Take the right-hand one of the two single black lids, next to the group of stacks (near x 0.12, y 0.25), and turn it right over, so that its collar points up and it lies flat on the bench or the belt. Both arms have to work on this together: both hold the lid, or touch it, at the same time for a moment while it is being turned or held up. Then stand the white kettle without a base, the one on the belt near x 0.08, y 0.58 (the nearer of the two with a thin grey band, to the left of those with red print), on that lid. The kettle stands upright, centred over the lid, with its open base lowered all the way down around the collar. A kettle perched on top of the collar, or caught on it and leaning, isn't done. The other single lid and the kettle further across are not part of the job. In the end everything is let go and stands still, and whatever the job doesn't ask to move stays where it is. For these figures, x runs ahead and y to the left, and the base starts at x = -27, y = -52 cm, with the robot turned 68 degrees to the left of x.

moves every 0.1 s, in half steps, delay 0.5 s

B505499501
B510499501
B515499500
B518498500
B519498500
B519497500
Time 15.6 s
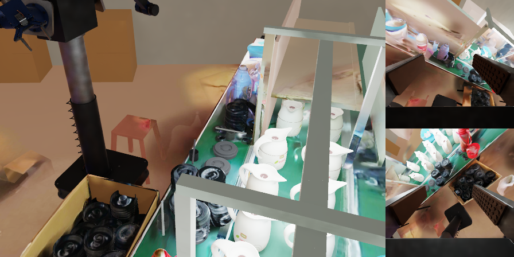C534 R356620565553583482424536446076 L465618798573562471498459409076 E500548

B519497500
B519497500
B519497500
B519497500
B519497500
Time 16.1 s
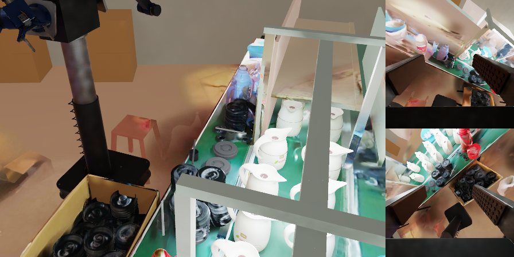C534 R360620564553583481424536446076 L469618796573562471498459409076 E500548

B519497500
B519497500
B519497500
B519497500
B519497500
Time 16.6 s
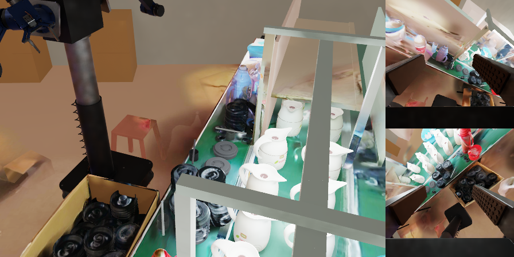C534 R365620561553583481424536446076 L475618793573562471498459409076 E500548

B519497500
B519498500
B519498500
B519497500
B519497500
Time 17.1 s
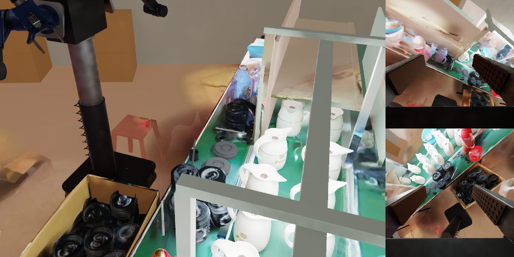C534 R371620558553583481424536446076 L480618791573562471498459409076 E500548

B519497500
B519497500
B519497500
B519497500
B519497500
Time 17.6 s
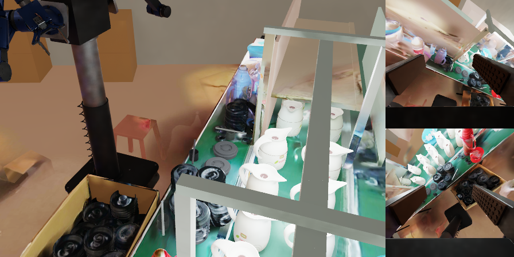C534 R377620555553583481424536446076 L486618788573562471498459409076 E500548

B519497500
B519497500
B520497500
B520497500
B520497500
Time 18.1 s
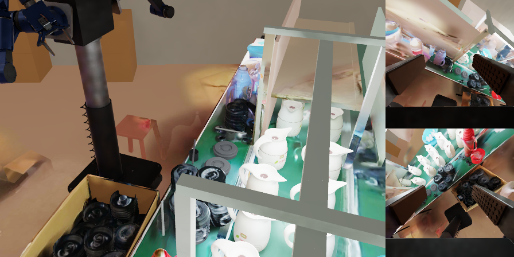C534 R382620553553583481424536446076 L492618785573562471498459409076 E500548

B519497500
B519498500
B519498500
B519498500
B519497500
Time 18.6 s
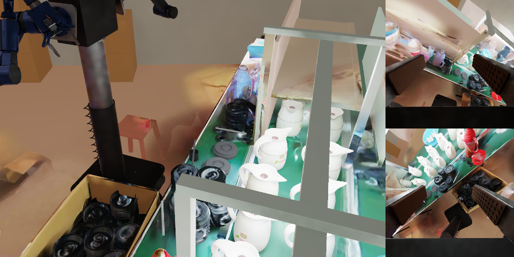C534 R388620550553583481424536446076 L497618782573562471498459409076 E500548

B519497500
B519497500
B519497500
B519497500
B519497500
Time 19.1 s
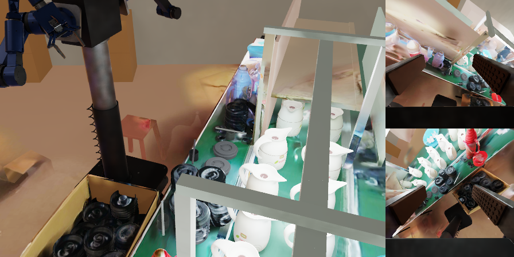C534 R394620547553583481424536446076 L503618780573562471498459409076 E500548

B519497500
B519497500
B519497500
B519497500
B519497500
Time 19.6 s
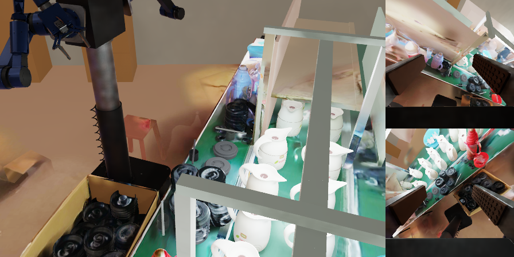C534 R399620544553583481424536446076 L509618777573562471498459409076 E500548

B519497500
B519497500
B519497500
B519497500
B519497500
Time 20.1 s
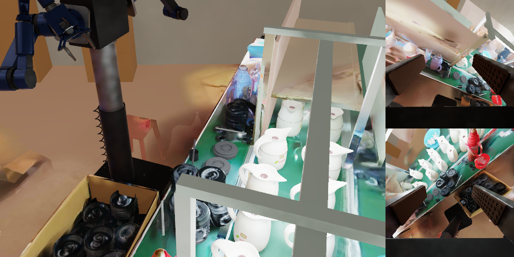C534 R405620542553583481424536446076 L514618774573562471498459409076 E500548

B519497500
B519498500
B519498500
B519498500
B519497500
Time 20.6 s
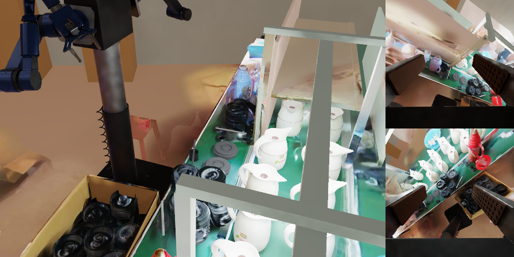C534 R411620539553583481424536446076 L520618771573562471498459409076 E500548

B519497500
B520497500
B520497500
B520497500
B519497500
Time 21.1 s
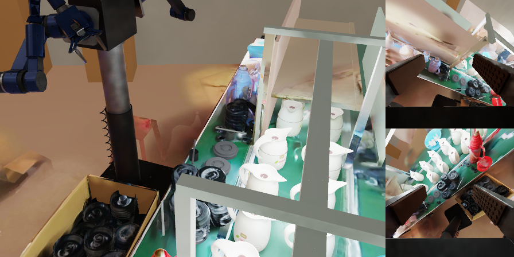C534 R416620536553583481424536446076 L526618769573562471498459409076 E500548

B519497500
B519497500
B519497500
B519497500
B519497500
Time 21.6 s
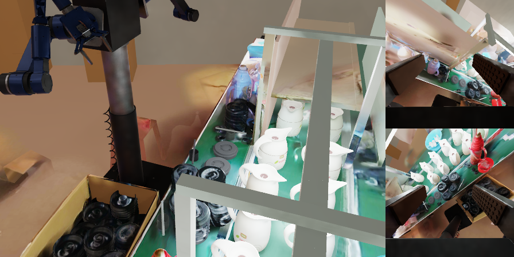C534 R422620533553583481424536446076 L531618766573562471498459409076 E500548

B519497500
B519497500
B519497500
B519497500
B519497500
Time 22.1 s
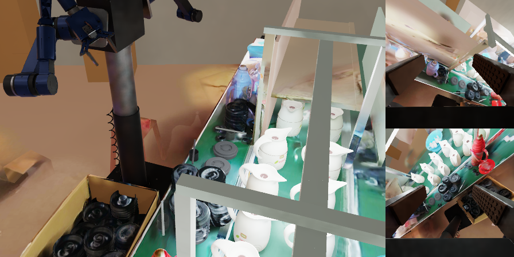C534 R428620531553583481424536446076 L537618763573562471498459409076 E500548

B519497500
B519497500
B519498500
B519498500
B519498500
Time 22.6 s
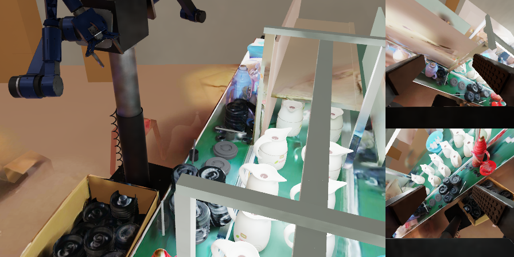C534 R433620528553583481424536446076 L543618760573562471498459409076 E500548

B519497500
B519497500
B519497500
B519497500
B519497500
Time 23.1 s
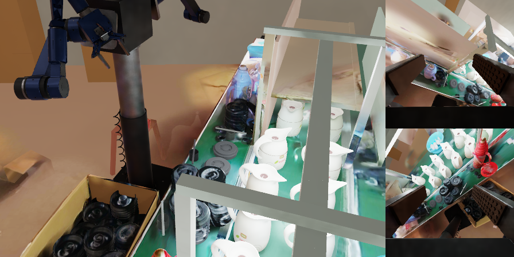C534 R439620525553583481424536446076 L548618758573562471498459409076 E500548

B519497500
B519497500
B519497500
B514498500
B510498500
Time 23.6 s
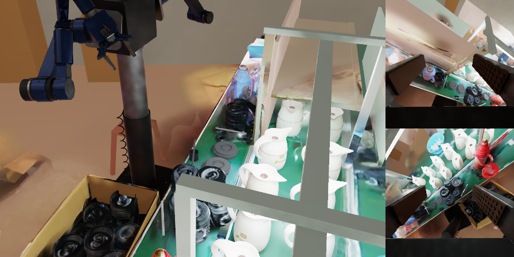C534 R445620522553583481424536446076 L554618755573562471498459409076 E500548

B505498500
hold
hold
hold
hold
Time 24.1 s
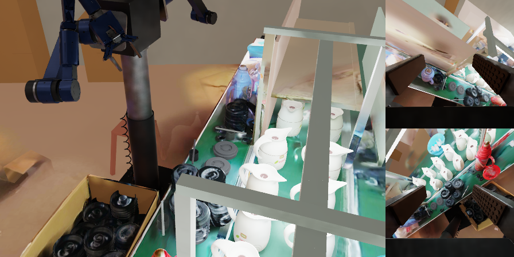C534 R450620520553583481424536446076 L559618752573562471498459409076 E500548

R520524503504510499500 L496528478500500504500
R540550504509518495500 L493558458500502506500
R555574503511526494500 L485588444501502513500
R564588506515532494500 L482602434499502515500
R561596503516532496500 L480614437502502516500
R558598501514532497500 L479618439503500518500
R556600500512534498500 L475622439503500520500
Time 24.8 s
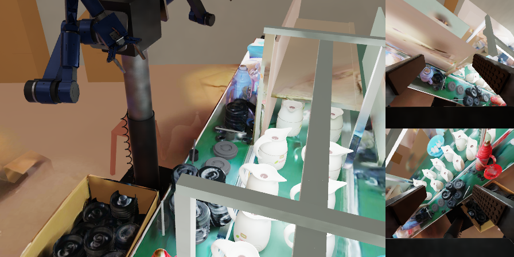C534 R454623520553582480422538450076 L560622749572563470498459409076 E500548

R562604505509532496500 L476620432504504516500
R562604507511530494500 L480614430503506514500
R562604507511528496500 L480614429503506514500
R555606511512530498500 L474616431504506516500
R556606519514530497500 L472612425504510516500
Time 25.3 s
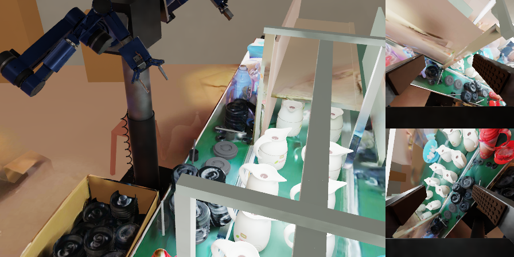C534 R473644521554581477416550480076 L557646731565569468501458409076 E500548

R554606529514528497500 L473608422503510514500
R553606534514530497500 L474608420502510512500
R548606544515532494500 L474608420501510515500
R545604552516532492500 L473608423501508515500
R540602560517532494500 L476606426500506513500
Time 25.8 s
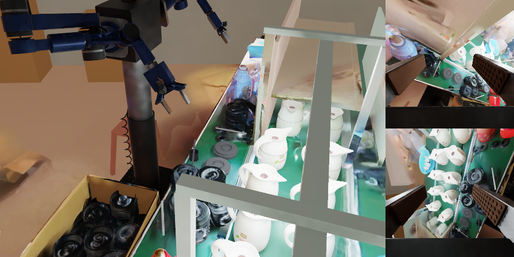C534 R492668523552580470420558514076 L553674712556576467505457410076 E500548

R536600563517532494500 L476606424500506513500
R530596570516532492500 L476606426500506513500
R524594574516534492500 L476606426499506515500
R518592581516534492500 L479604427499504515500
R513590585516532492500 L481604426500504513500
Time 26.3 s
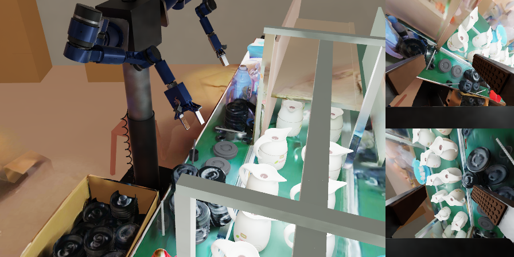C534 R506694532548581466435559548076 L549701692545582464505458410076 E500548

R508586589516532492500 L478604425500504513500
R504584590516534492500 L479604427499504513500
R503582593516532492500 L479602427499504513500
R500582592514532493500 L480604429500502513500
R500582590514534493500 L481604426500502513500
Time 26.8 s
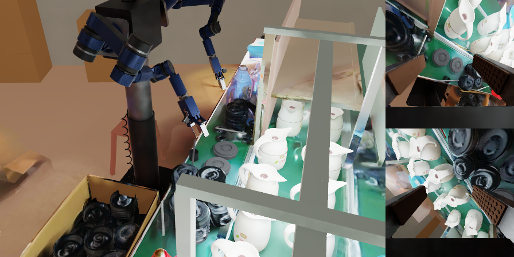C534 R513718549543582463461554575076 L545728673534586463507458409076 E500548

R502582591516534492500 L479602427499504513500
R502582591516534492495 L479602427499504513500
R501578587520532490495 L481602428500502513500
R498546556509518495495 L486560458501500508500
R500546545518514496500 L488562457498500507500
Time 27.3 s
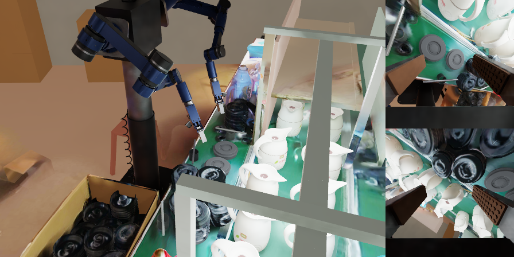C534 R515740571537584461493544590076 L541755653523589461509459409076 E500548

R504534535513512495500 L496546467
R503510507 L490518491
R501506504494502500500
R502504506494502500500
R504506505492502501500
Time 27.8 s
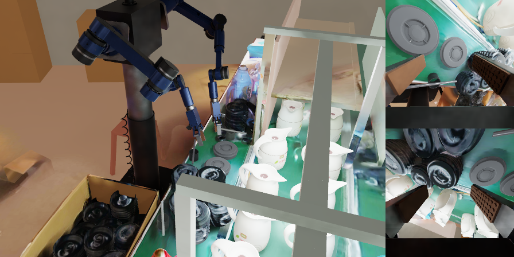C534 R514756589533587464518532593071 L537776638513591461510459409076 E500548

R504536535512514498500 L496546467500502506500
R503536535513514495500 L492538469
R502514510497504499500 L491504488
R503504503494502500500 L500488500
R504504505 L500488500
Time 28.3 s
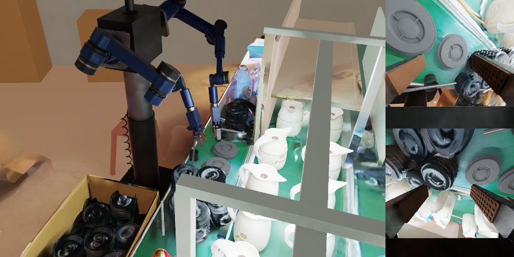C534 R515760593533588466524527593071 L536782634511591460511459410076 E500548

R503506507491502499500 L500488500
R502526523506510498500 L495518481501500502500
R502524523506510498500 L495516481
R503510507 L493494492
R505504507491502499500 L500484500
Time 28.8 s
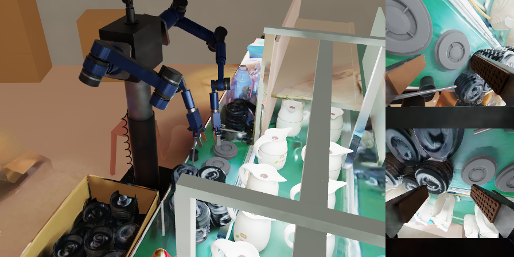C534 R515764598531589467530524592071 L536789630508591460511459409076 E500548

R503524525506510498500 L495514481500502504500
R503524525506510498500 L493514481
R503510507 L492494496
R504504505491504499500 L497484503
R504504505491502499500 L497484503
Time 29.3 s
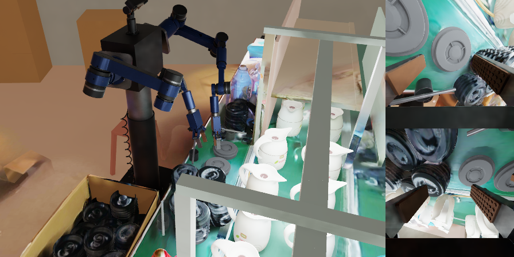C534 R515767601531589466535522591071 L535793627508591460512459409076 E500548

R501504504494502500500 L497484503
R501504504 L497484503
R503504503 L497484503
R503502501 L497484503
L497480503
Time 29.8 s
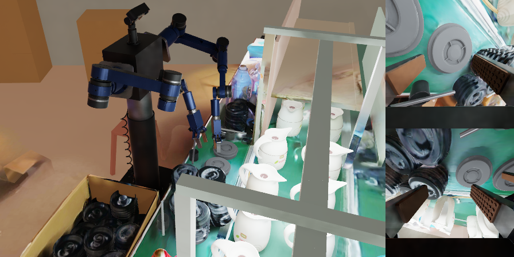C534 R515770604530589466539521590071 L535796624506591460512459409076 E500548

L498482501
L498488501
L500494500
hold
hold
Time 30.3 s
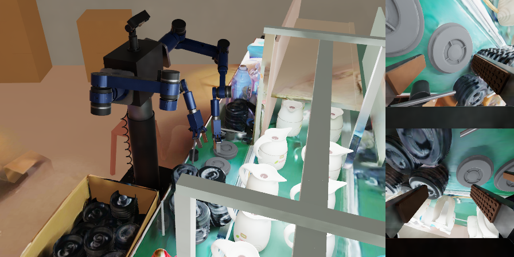C534 R516771604529589464540523589071 L535796625506591460512459409076 E500548

hold
hold
hold
L496530501
L492558501
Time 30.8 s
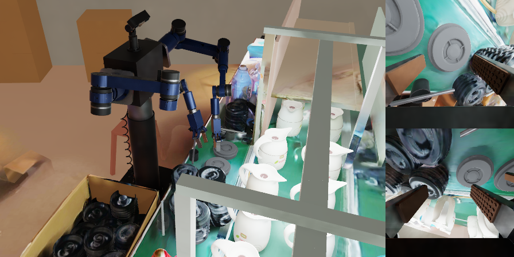C534 R516770604529589464540523589071 L535795625505591460512459409076 E500548

L490564502
L492558501
L494550500
L496544501
L500532489
L501520480
L502508471
L503504469
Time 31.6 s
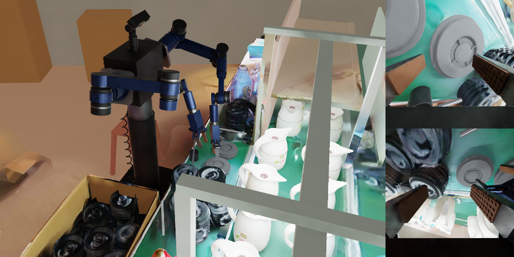C534 R515770604529589464540523589071 L534807625506592460512460409076 E500548

L503502469
L503502469
L501502480
L498500494
hold
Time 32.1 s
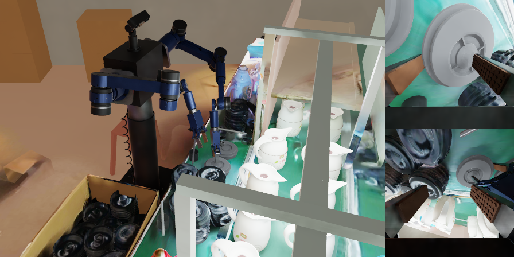C534 R516770604529589464540523589071 L534813621505592460512460409076 E500548

hold
L504502500500514500500
L510502503500528500500
L515502507500536500500
L515500507500544500500
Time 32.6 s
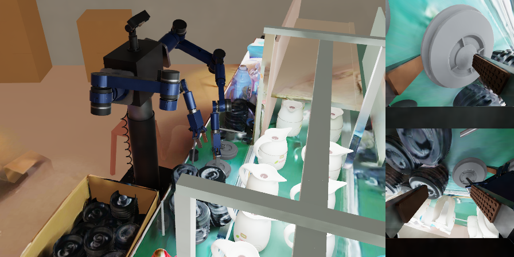C534 R516770604529589464540523589071 L535813616505592460512460409076 E500548

L515500507496542501500
L515502505493538503500
L509502501487520505495
L500500494480502510495
L493502486486498507495
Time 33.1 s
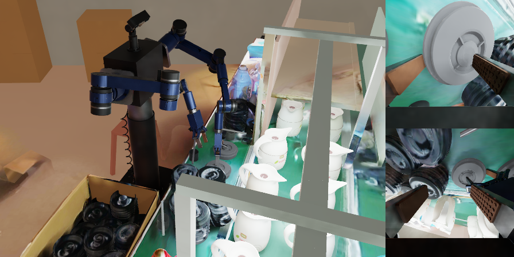C534 R516770604529589464540523589071 L536813616496591460489460409076 E500548

L492504479494498502495
L491502476498500501495
L492502479500500500495
L497492491498500501495
L498482501496500501495
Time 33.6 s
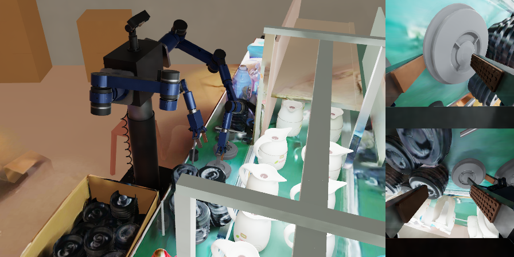C534 R516770604529589464540523589071 L538813616483586452471449419071 E500548

L503478507494500502495
L502478506494500502495
L504476505496500501495
L502474506494500502495
L501468504493500503495
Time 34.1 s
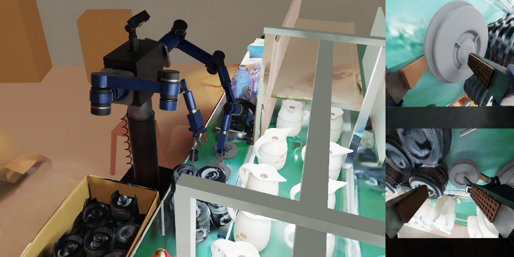C534 R516770604529589464540523589071 L536812612482585450472447420063 E500548

L501466502493500503495
L501462497494500500495
L498458494494500502495
L495456487493500503495
L496456482493500503495
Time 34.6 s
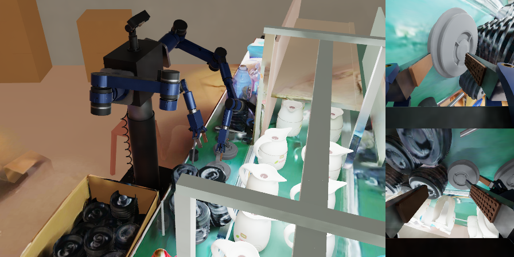C534 R516770604529589464540523589071 L536805613480581445474442423055 E500548

L493458475496500501495
L491460471496500500495
L489464466496500500495
L485472461496500501495
L483476459498502501495
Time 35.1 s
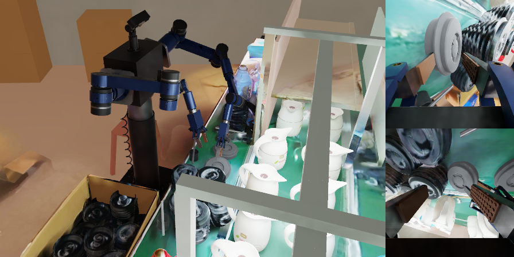C534 R516770604529589464540523589071 L535794611479577440475436427046 E500548

L486480463498500501495
L487484464498500501495
L487488466500500500495
L494490485
L500492506
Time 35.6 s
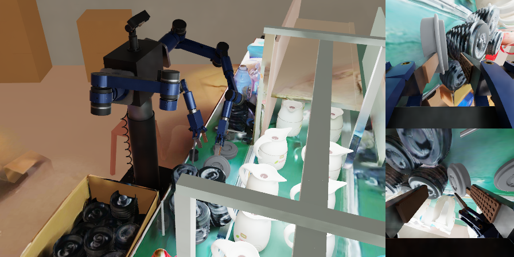C534 R516770604529589464540523589071 L533785602478575437475434429037 E500548

L503498507
hold
hold
hold
R511524500504492500500
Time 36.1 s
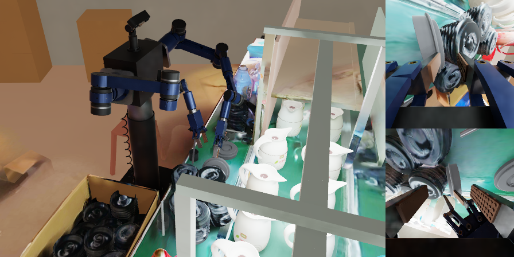C534 R515770604529589464540523589071 L530781595478574437476433430030 E500548

R520546503507484502500
R521556499507482502500
R521556499507482502500
R517552494505488502500
R514546491503494501500
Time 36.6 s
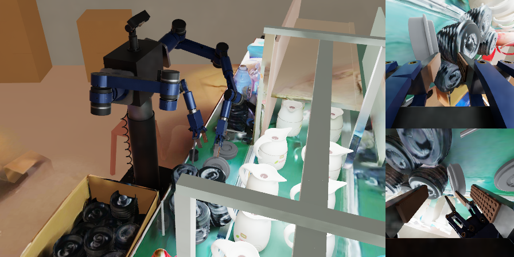C534 R516771604530589465539522589071 L531781596478574437476433430030 E500548

R514542491
R513540489
R513540489
R511540489
R511538489
